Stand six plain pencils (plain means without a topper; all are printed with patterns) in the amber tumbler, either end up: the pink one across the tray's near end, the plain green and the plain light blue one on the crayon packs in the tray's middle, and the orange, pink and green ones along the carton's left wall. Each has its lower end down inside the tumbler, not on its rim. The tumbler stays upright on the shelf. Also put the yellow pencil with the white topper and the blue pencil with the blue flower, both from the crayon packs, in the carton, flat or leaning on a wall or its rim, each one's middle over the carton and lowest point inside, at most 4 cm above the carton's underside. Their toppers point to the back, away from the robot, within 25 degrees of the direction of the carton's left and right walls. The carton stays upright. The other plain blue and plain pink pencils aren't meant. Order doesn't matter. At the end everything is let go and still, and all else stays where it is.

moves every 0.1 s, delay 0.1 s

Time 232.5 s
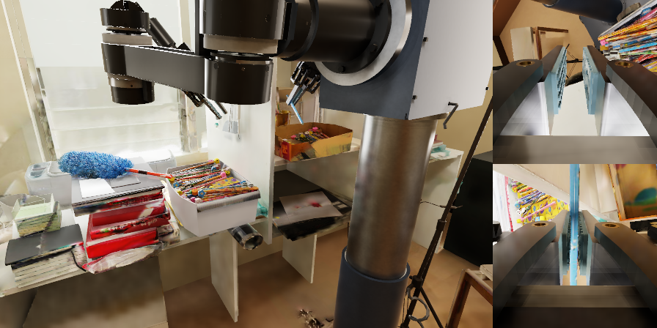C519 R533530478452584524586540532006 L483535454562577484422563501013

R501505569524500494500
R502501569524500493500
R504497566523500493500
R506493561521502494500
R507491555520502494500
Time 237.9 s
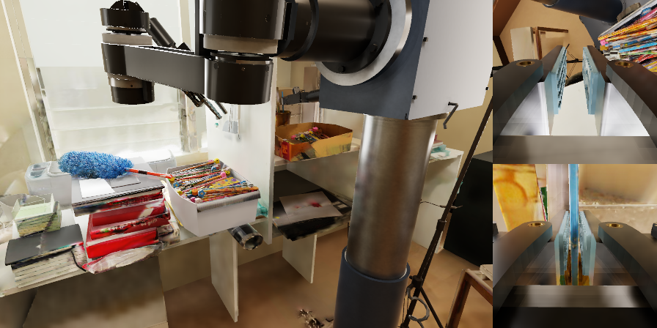C519 R542541580462520590592498539019 L483535454562577484422563501013

hold
hold
hold
hold
R502497496
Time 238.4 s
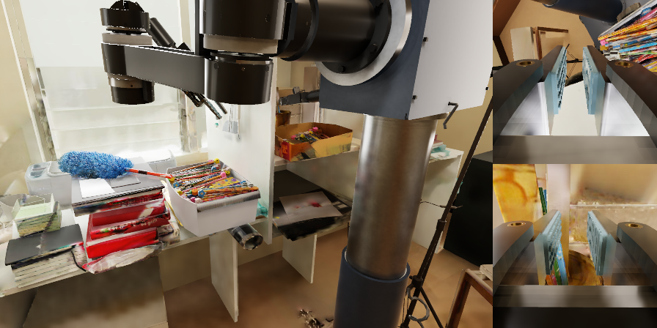C519 R542541580462520590592498539022 L483535454562577484422563501013

R504493492
R505491491
R505491492
R504491492
R504490493
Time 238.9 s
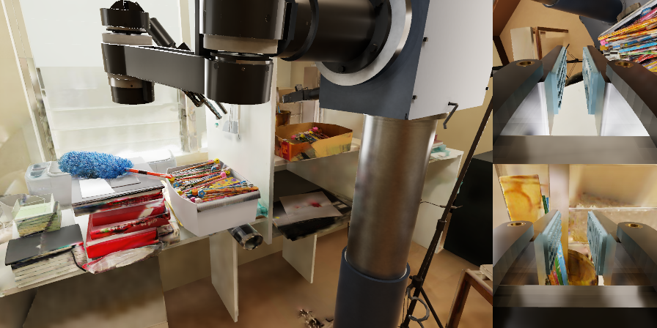C519 R544538576462520590592498539022 L483535454562577484422563501013

R504489494
R504489494
R502493496
R501498499
hold
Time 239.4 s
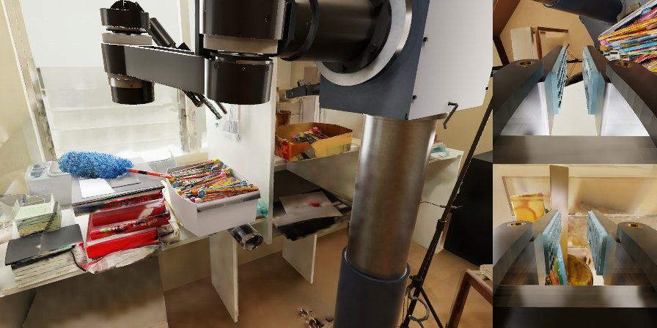C519 R545533574462520590592498539022 L483535454562577484422563501013

hold
R499499499
R496498495498501500500
R494495489495502500500
R490493482492501500500
R489491477491501499500
R489490470490501498500
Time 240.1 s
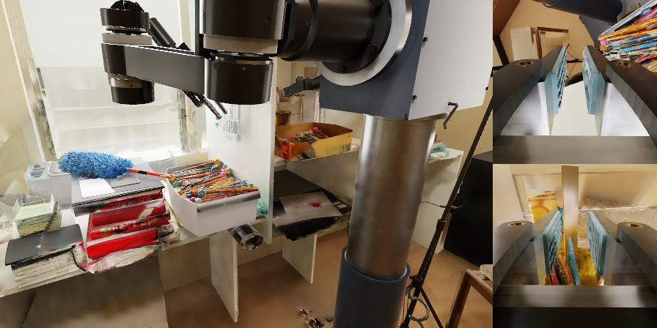C519 R543532568464528589593501537022 L483535454562577484422563501013

R489489462490500497500
R491489456490500495500
R494490453490499494500
R498491452491498493500
R502492453492498492500
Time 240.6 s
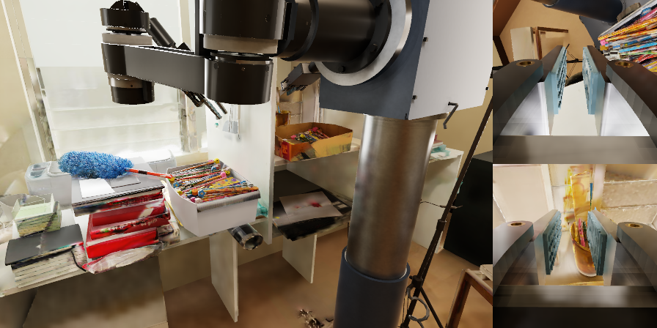C519 R539527547468547582593500537022 L483535454562577484422563501013

R505494457493498492500
R506495463495498493500
R506496473497499494500
R504497484498499496500
R501499494
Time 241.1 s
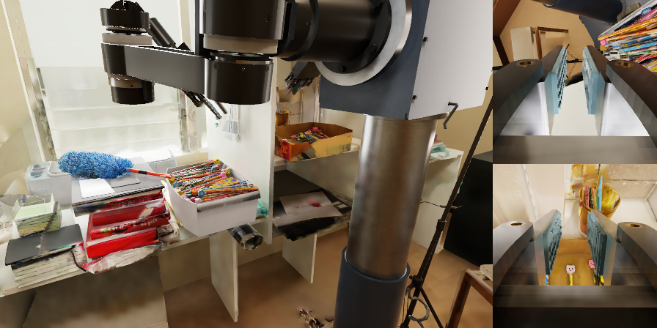C519 R542525528472559576591492540022 L483535454562577484422563501013

hold
hold
hold
hold
R500500500500500500540 L499500500500500500540
R500500500501500500540 L500500500500500500540
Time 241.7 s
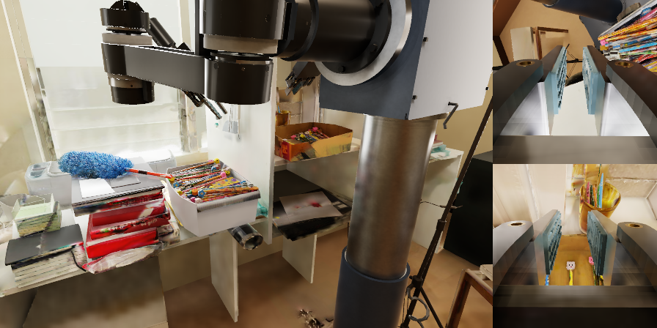C519 R542525527473560575591492540031 L483535454562577484422563501022

R500500500501500500540 L500500500500500500540
R500500500500500500533 L500500500500500500540
R500500500500500500522 L500500500500500500531
R500499500500500500513 L500500500500500500521
R500500500500500500505 L500500500500500500508
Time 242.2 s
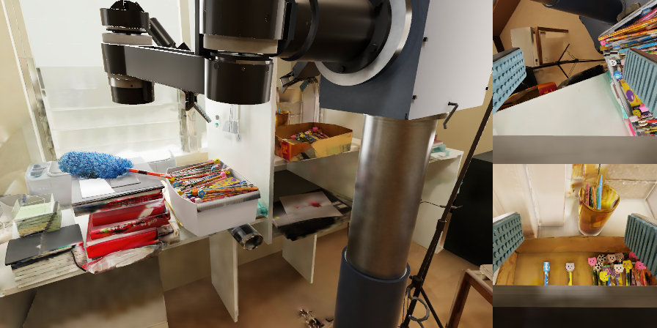C519 R542525528473559576591491540082 L483535454562577484422563501081

hold
hold
hold
hold
hold
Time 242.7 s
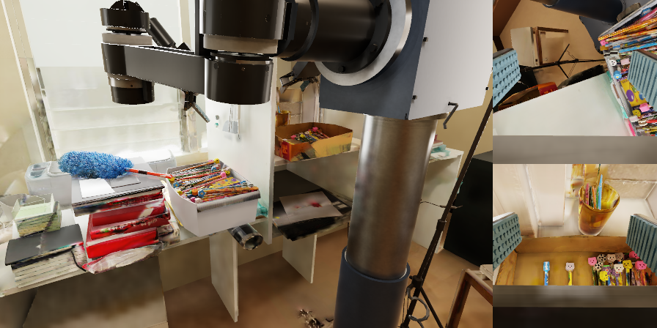C519 R542525528473559576591491540082 L483535454562577484422563501082

hold
hold
hold
hold
hold
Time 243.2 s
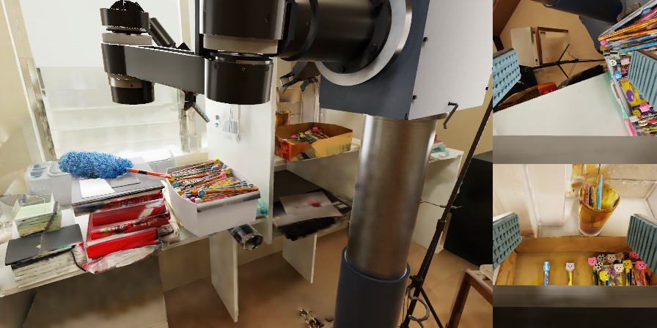C519 R542525528473559576591491540082 L483535454562577484422563501082

hold
hold
hold
hold
hold
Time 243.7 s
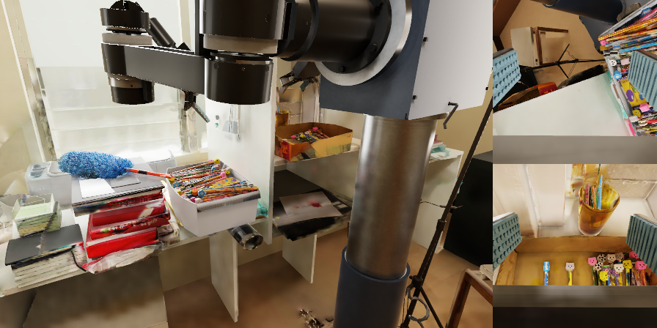C519 R542525528473559576591491540082 L483535454562577484422563501082

done
